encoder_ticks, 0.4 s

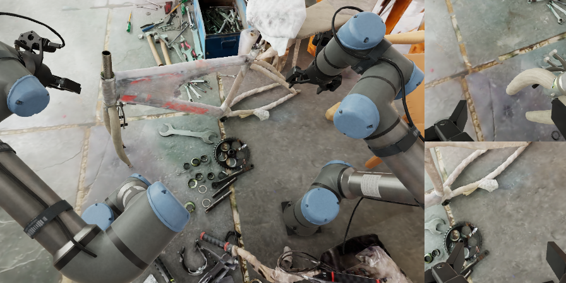R joints -45 -56 -100 -101 77 58, 328 -328 461, 32 0 -95, -26 -96 -9, 87. L joints -45 -57 -99 -98 70 57, 363 431 484, 43 -6 -90, -27 -96 -6, 88. Camera -176 7 1078, 47 -3 -88, -7 -100 0
1534,1416,905,904,2927,2711,87,1531,1401,923,935,2846,2697,88

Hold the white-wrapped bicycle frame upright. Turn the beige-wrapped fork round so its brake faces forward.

1665,1304,1046,810,2977,3001,88,1496,1364,1036,827,2869,2823,88
